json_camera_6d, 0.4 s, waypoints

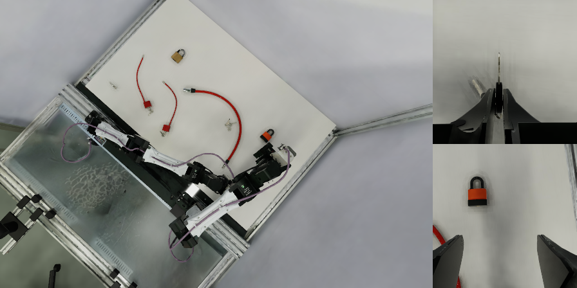R 224 47 996, 60 -50 63, 68 73 -7, 64. L 83 207 1200, 79 41 45, -50 86 10, 5. Camera 1277, 0 -8 -100
{"right": {"position": [0.224, 0.047, 0.996], "rotation": [0.423, -0.472, -0.774, 0.682, 0.728, -0.071], "gripper": 0.064}, "left": {"position": [0.083, 0.207, 1.200], "rotation": [0.343, 0.309, -0.887, -0.504, 0.858, 0.104], "gripper": 0.005}}

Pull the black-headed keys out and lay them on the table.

{"right": {"position": [0.224, 0.048, 1.011], "rotation": [0.445, -0.487, -0.752, 0.692, 0.719, -0.056], "gripper": 0.065}, "left": {"position": [0.098, 0.242, 1.234], "rotation": [0.145, 0.411, -0.900, -0.538, 0.796, 0.277], "gripper": 0.000}}
